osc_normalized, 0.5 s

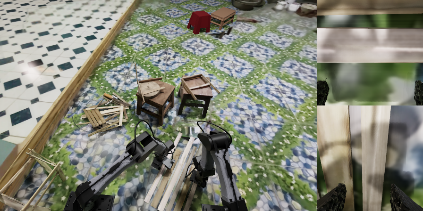R 205 -249 -246, 4 1 -100, -40 -92 -2, 48. L 318 2 -272, 0 1 -100, -92 40 1, 89. Camera -87 15 843, 65 2 -76, 8 -100 3

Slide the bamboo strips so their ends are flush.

[-0.136, -0.114, 0.212, -0.010, -0.007, 0.021, -0.91, 0.002, 0.003, 0.001, 0.000, 0.000, 0.000, -0.90]
